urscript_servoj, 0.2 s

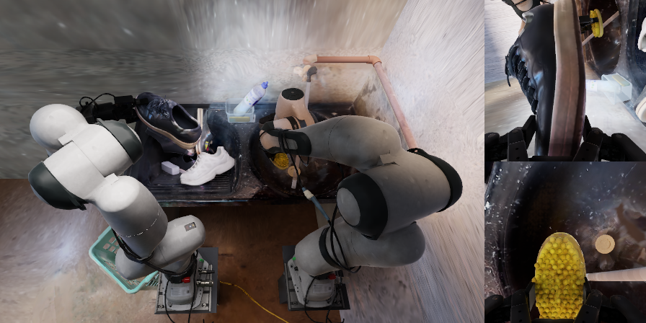R joints 26 -14 -11 -149 -3 135 -10, 403 -140 63, -1 2 -100, 44 -90 -2, 60. L joints 26 10 20 -118 -71 68 -126, 489 354 285, 29 -95 -6, 18 12 -98, 62. Camera -184 17 1000, 51 0 -86, -2 -100 -1
servoj([0.4570, -0.2491, -0.2002, -2.6043, -0.0447, 2.3536, -0.1732]) # right
rq_move(85) # right
servoj([0.4552, 0.1685, 0.3472, -2.0560, -1.2468, 1.1909, -2.2014]) # left
rq_move(77) # left

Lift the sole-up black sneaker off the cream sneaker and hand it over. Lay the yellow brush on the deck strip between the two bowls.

servoj([0.5201, -0.3728, -0.0423, -2.6689, -0.0220, 2.2875, 0.1606]) # right
rq_move(200) # right
servoj([0.4552, 0.1685, 0.3469, -2.0560, -1.2468, 1.1920, -2.2014]) # left
rq_move(188) # left
